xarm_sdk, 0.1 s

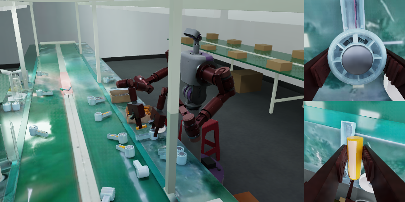R 470 136 90, -12 22 -97, 16 -96 -23, 21. L 378 166 40, 23 -1 -97, -5 -100 0, 57. Camera 943 1677 857, -32 -88 -34, -94 34 0
right.set_servo_cartesian([469.6, 136.0, 90.3, -166.4, 4.4, 10.8])
right.set_gripper_position(194)
left.set_servo_cartesian([377.7, 165.7, 40.4, -179.9, -13.0, -2.7])
left.set_gripper_position(525)

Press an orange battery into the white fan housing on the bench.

right.set_servo_cartesian([469.6, 148.1, 85.6, -165.4, 4.7, 8.9])
right.set_gripper_position(0)
left.set_gripper_position(151)
